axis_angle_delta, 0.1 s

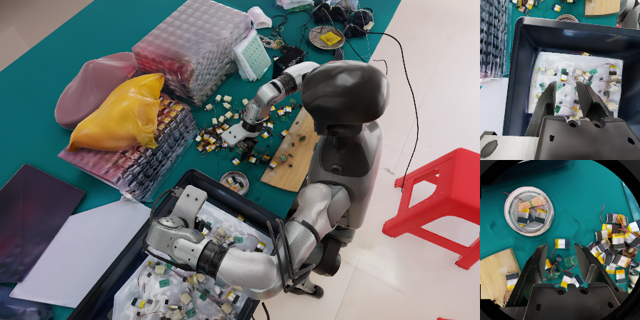R 273 -43 43, 18 44 -88, 91 -42 -2, 43. L 258 231 149, -3 -50 -86, -100 5 0, 30. Camera 62 418 867, 20 -47 -86, -92 -40 0

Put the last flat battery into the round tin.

right position: 0.4 -0.2 0.2; rotation: -0.52 -0.84 -0.13 0.6; gripper: 4.3
left position: 0.0 0.0 0.0; rotation: -0.05 0.26 -0.96 0.1; gripper: 3.0
